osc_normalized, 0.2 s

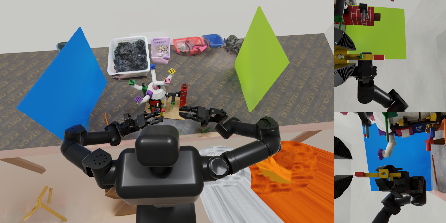R 370 -120 220, 13 98 12, -99 12 5, 26. L 360 1 193, 20 -94 27, -98 -21 0, 22. Camera -167 -34 1178, 49 0 -87, -3 -100 -1

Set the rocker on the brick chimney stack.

[0.045, -0.153, -0.020, -0.069, 0.036, -0.080, 0.42, 0.019, -0.016, 0.016, -0.006, -0.016, 0.143, 1.00]
